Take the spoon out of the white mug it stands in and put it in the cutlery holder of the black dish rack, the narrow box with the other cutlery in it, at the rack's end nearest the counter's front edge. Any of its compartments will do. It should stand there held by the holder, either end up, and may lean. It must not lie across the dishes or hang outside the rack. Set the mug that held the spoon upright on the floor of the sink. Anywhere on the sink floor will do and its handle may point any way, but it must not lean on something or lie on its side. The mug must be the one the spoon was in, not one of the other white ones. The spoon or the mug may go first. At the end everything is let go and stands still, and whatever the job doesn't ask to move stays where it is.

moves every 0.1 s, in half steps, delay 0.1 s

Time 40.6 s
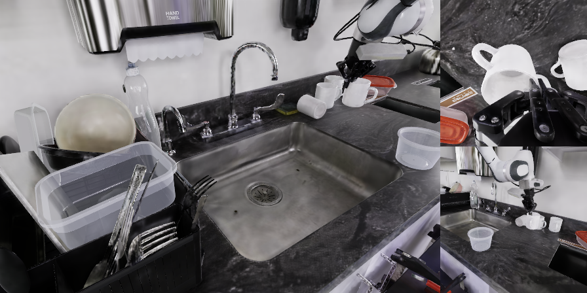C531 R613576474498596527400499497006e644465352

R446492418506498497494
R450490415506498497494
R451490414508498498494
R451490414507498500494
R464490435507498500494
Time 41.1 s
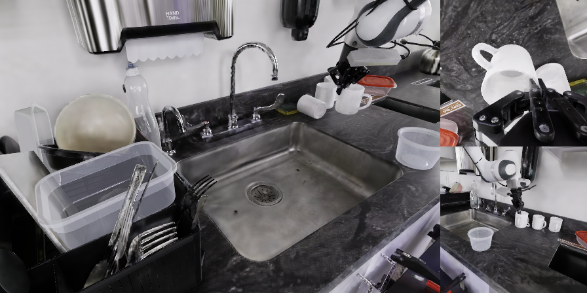C531 R601577459499596528400500497006e643462345

R461490436
R455492437
R446492430
R454492443
R451492441
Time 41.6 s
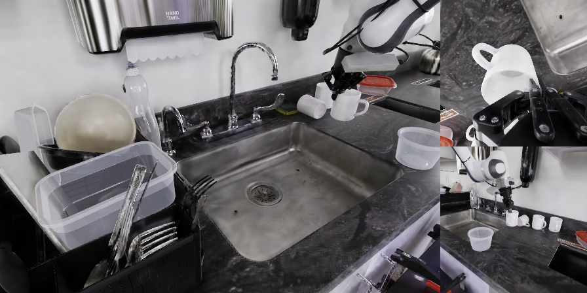C531 R592577447500596528400501497006e642459339

R449492440
R444494433
R453494445
R452494442
R451494441
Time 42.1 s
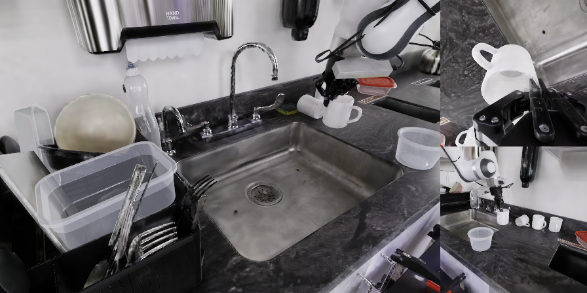C531 R582578436499596528400500497006e642458335

R443496435
R456494449
R458508448
R460520449
R460528449
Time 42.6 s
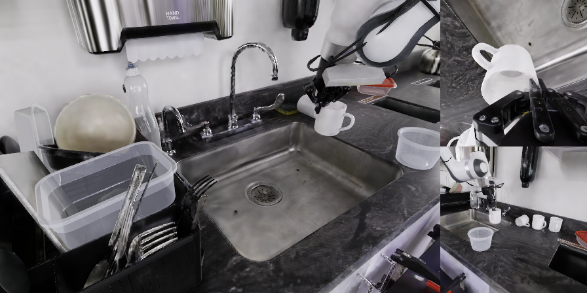C531 R573580426500596529400500497006e640458333

R460548454
R459566463
R461580471
R465594477
R467598481
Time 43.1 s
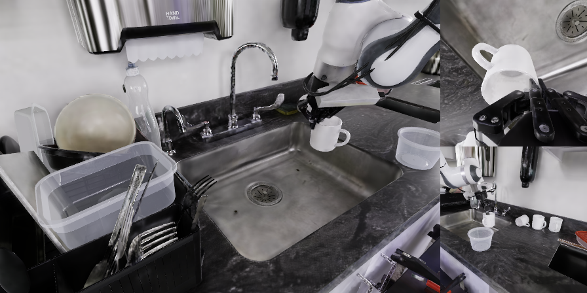C531 R568590418501595530400502497006e637460336

R469600486
R474600492
R478600499
R478586506
R477584512
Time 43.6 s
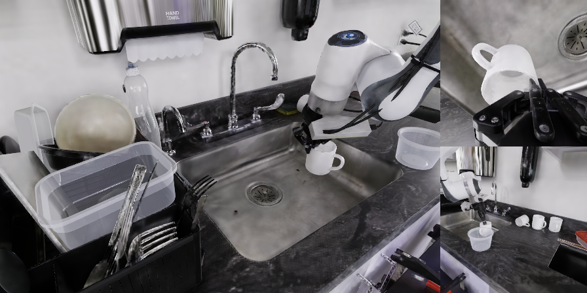C531 R567608414501596530400502497006e629465345

R476584514
R476574514
R477566512
R479550513
R479536513
